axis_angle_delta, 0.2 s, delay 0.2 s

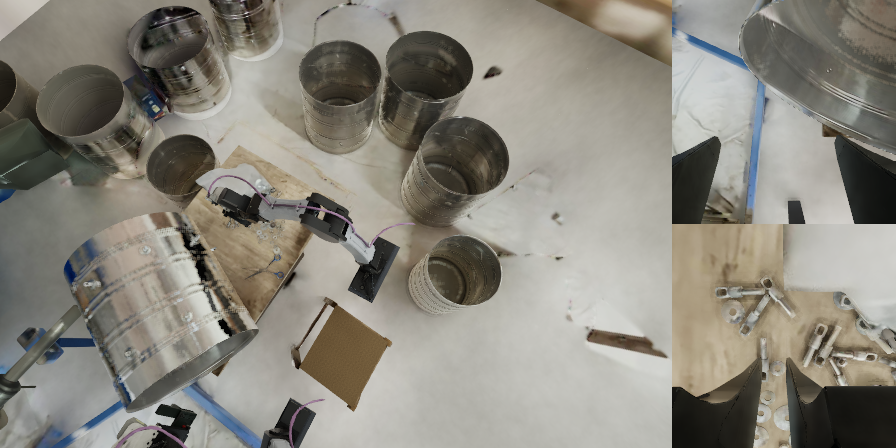R 492 -235 48, 57 5 -82, 7 -100 -1, 18. L 275 352 305, 83 -2 -56, -2 -100 0, 87. Camera -9 -16 1324, 14 -27 -95, -88 -48 0

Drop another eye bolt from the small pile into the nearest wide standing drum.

right position: 0.2 0.6 0.3; rotation: -0.01 -0.70 -0.71 1.4; gripper: 1.8
left rotation: 0.54 -0.76 -0.36 0.1
